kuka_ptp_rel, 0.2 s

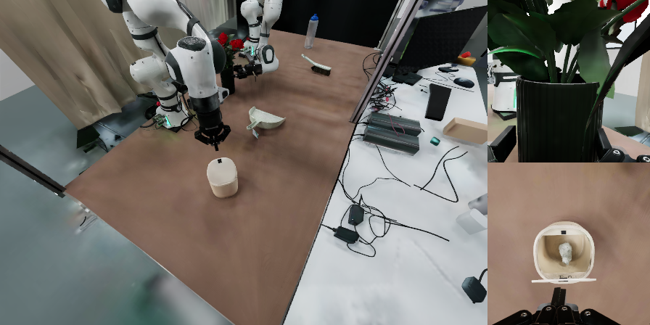R joints -24 3 -1 -116 -2 126 -158, 535 -781 290, 8 -6 -99, 70 71 1, 0. L joints -36 40 -18 -121 -92 104 161, 118 -68 139, -69 -72 0, -72 69 -1, 85. Camera 887 -1142 830, -33 51 -79, 86 51 -3

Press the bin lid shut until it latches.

R: PTP_REL {A1 -0.60, A2 4.39, A3 -0.19, A4 5.18, A5 1.13, A6 -2.99, A7 -1.41}
R: GRIP(0.1)
L: GRIP(44.0)
